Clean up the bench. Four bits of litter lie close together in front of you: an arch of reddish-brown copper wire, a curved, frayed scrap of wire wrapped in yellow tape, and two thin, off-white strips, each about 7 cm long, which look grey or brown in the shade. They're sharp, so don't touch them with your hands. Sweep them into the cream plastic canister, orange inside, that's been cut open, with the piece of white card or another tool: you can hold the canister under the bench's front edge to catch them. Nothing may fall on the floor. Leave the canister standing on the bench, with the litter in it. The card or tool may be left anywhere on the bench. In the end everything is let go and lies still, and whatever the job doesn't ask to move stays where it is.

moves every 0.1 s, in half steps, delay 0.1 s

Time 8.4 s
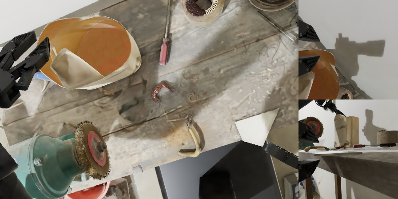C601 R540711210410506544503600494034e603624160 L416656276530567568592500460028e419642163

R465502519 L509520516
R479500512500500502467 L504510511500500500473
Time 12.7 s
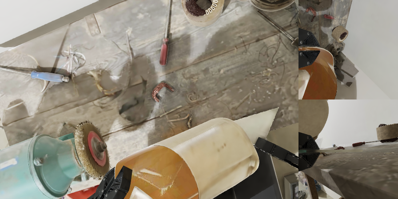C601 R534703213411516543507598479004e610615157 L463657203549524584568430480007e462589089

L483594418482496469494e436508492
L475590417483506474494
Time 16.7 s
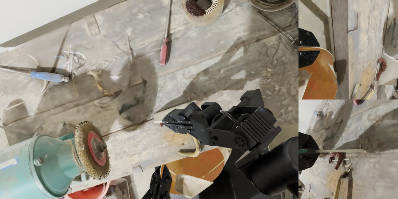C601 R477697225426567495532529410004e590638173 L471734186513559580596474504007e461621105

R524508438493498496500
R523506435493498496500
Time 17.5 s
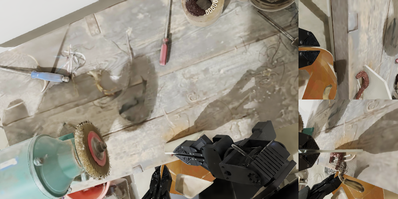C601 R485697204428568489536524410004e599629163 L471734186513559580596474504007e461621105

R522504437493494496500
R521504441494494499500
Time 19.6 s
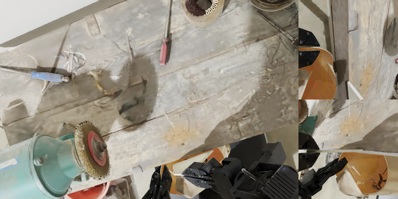C601 R490694196427568495534530411004e606619156 L471734186512559580596474505008e458621105

R539502511539524511500 L504500501
R541508507539522509500 L504502499
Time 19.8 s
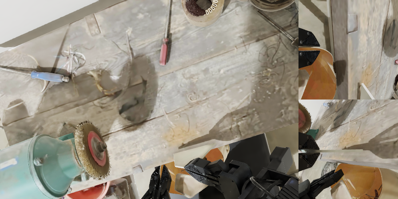C601 R493693199424563513523546414004e609613153 L471734186513559580596474504008e456621105

R551514509541518509500 Le469506501
R559518511543514510500 Le459506501
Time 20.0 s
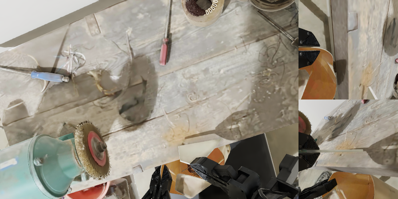C601 R497693202422556528515560421004e611609151 L471734186512559580596474505008e453622105

R580528516545508508500 L510484482498516498493
R594534519550502507500 L514470464495524497493
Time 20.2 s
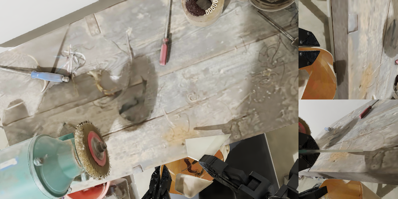C601 R503694204421547541508573432004e613606152 L472733186516559579596473501008e449620104

R604542521552498503500e505504513 L513438460493532496493
R603542525552498503500e493520511 L518410465491538494493
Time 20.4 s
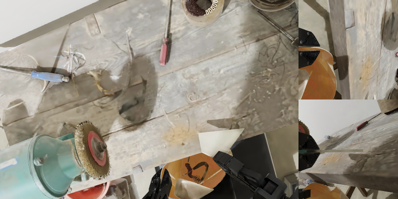C601 R513697206420536548507585448004e614606153 L473729182524561575596472492008e442615100

R604540531552500505500 L513386495492538492493
R601538533552498505500 L509380514492534492493
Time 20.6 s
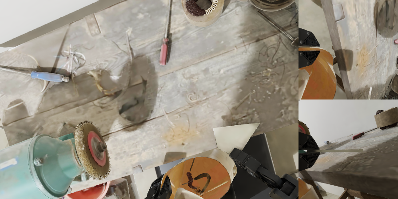C601 R524699208419523554504594466004e613609154 L475718181536563569593469481008e432607097

R589536532546498504500 L509374533493532492493
R577534531540500503500 L513378536490530492493
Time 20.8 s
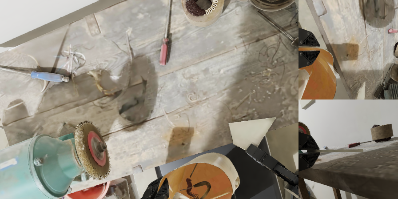C601 R533702211418512556502598483004e610614157 L475706185544563563590466472008e421599097

R549534521526500502500 L514380538487530493493
R530538515514500501500 L517378545489530493493
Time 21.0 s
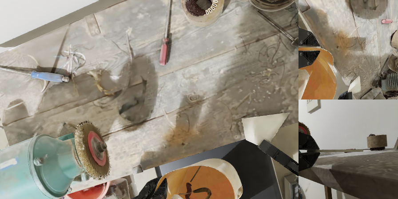C601 R539705213418505557501600493004e608619159 L476695189552565555585461466008e411593099

R512536509506500501500 L515382554491528494493e434482539
R503538507 L510388564491526494493e449512544
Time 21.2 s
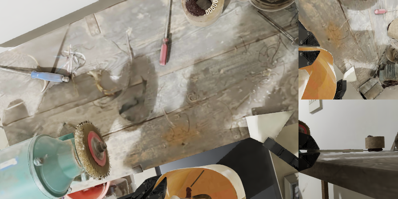C601 R540709214418503557501600496004e605623161 L478683193559566547581457460008e404591103

R497522503502500500522 L497396579495522493493
R499508504502500500522 L485402597503520495493
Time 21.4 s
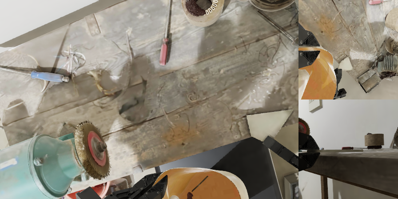C601 R540711214418503557501600496008e603625162 L480673199565565538575451456008e399594109

R523500487500500500517 L468414606507516495493
R548498470500500500506 L457418611511514496493
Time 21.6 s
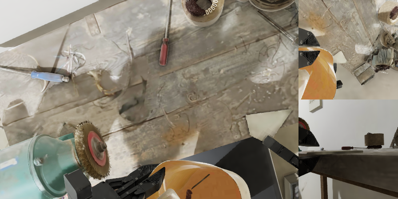C601 R541711213418502557500600497024e603625162 L478664207570563534571448452008e394598117

R558502462 L440434614521512507493
R553504465 L434446614529512517493
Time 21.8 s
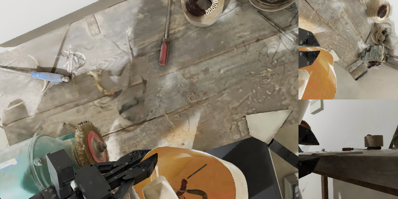C601 R546711209418502557500600496024e604625162 L473657218571561535569451446008e388600125

R531502480 L443466610535512526493
R514504493 L453478610540514533493e458480579
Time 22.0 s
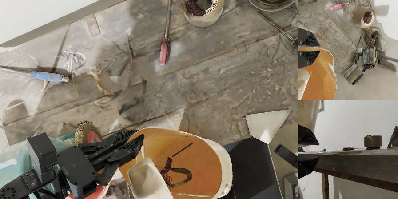C601 R550711207418503557500600496024e604624161 L467654229567562540570464438008e384599133

R506500501 L470498600535514534493e459474593
R506500501 L482504600531514534493
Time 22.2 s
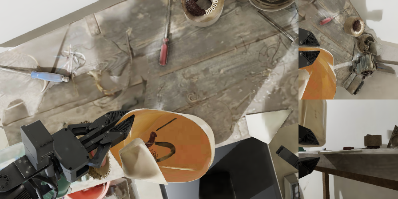C601 R550711207418503557501600496024e604624161 L464654239562565545570480432008e380597141

R503500503 L487506577523510526493
R503500503 L489500567518508520493
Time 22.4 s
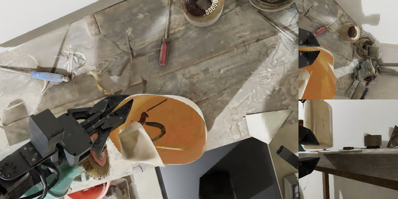C601 R550711207418503557501600496024e604624161 L463656245557568547569492428008e379598148

R503500503 L499500543510504508493
R503500503 L504504519
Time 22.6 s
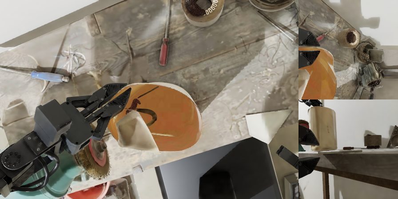C601 R550711207418503557501600496024e604624161 L463656249555568548567498426008e379601151

R503500503 L499514506
L500516502
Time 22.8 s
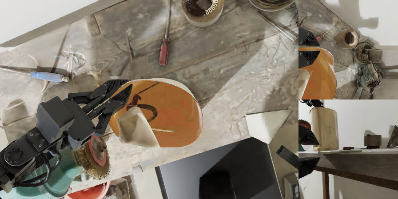C601 R550711207418503557501600496024e604624161 L463657250555568549567498426008e380602152

L500510502
L500506500
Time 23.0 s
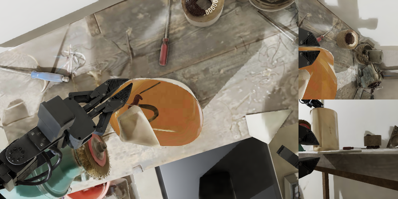C601 R550711207418503557501600496024e604624162 L463658250555567549567498426008e380603152

L498504500
L498504500
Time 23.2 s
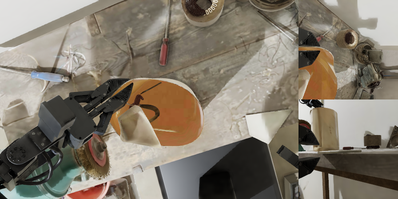C601 R550711207418503557501600496024e604624162 L463658250556567549567498426007e380603152

L498504500
L498504498
L498504498
L496504499
L498504500
L498504500
L498504498
L498504498
L496504499
L498502500500498500524
L498502500500498500524
L493480496503500497521
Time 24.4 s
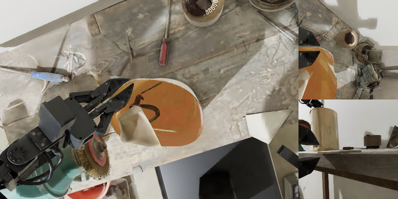C601 R550711207418503557501600496024e604624162 L463658250556567549568498426023e380602151

L487458493508500493509
L478450489510498492500
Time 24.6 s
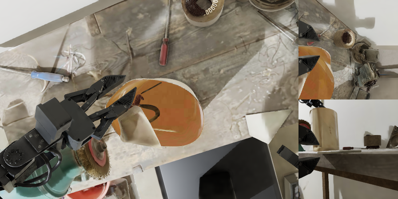C601 R550711207418503557501600496024e604624162 L463652251558563552567498426030e378597149

L480454481508498492500
L483472476503500495500
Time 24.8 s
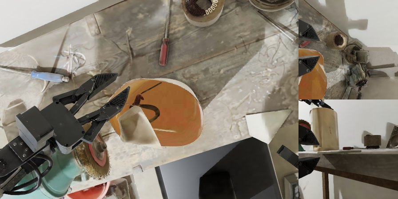C601 R550711207418503557501600496024e604624162 L461646251560558555568500427031e377590146

L489472477502500492500e526536436
L490484492501496494500
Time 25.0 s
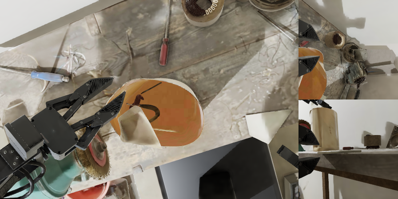C601 R550711207418503557501600496024e604624162 L460643248562556555567498426031e378591141

L492498498
L496504499
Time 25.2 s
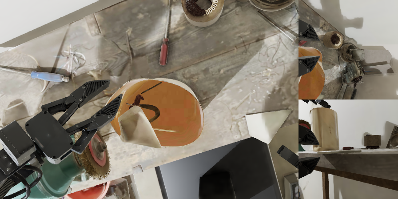C601 R550711207418503557501600496024e604624162 L460642248562555556568498426031e379592139

L496502501
L496502501
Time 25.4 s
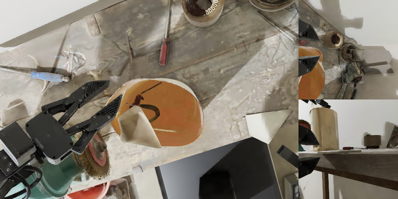C601 R550711207418503557501600496024e604624162 L460642248562555556568498426031e379593138

L496502501
L496502501
L498502502
L498502502
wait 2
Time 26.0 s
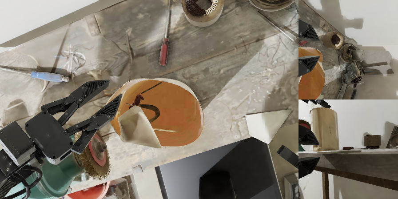C601 R550711207418503557501600496024e604624162 L460642248562555556568498427031e379592138

hold
hold
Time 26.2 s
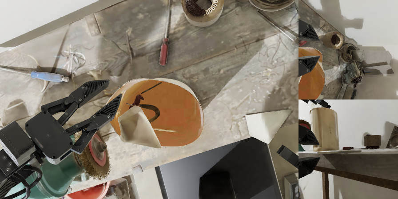C601 R550711207418503557501600496024e604624162 L460642248562555556568498427031e379592139

hold
hold
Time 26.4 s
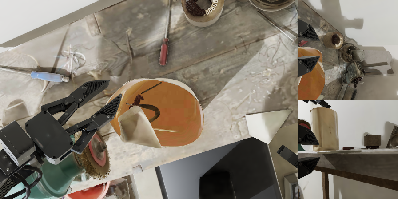C601 R550711207418503557501600496024e604624162 L460642248562555556568498427031e379592139

hold
hold
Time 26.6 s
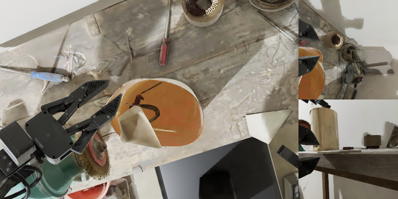C601 R550711207418503557501600496024e604624162 L460642248562555556568498427031e379592139

hold
hold
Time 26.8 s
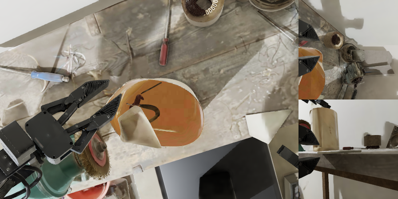C601 R550711207418503557501600496024e604624162 L460642248562555556568498427031e379592139

hold
hold
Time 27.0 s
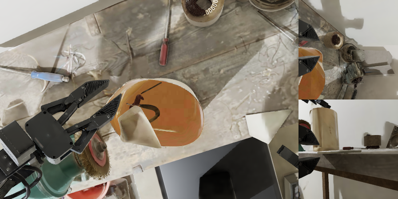C601 R550711207418503557501600496024e604624162 L460642248562555556568498427031e379592139

done
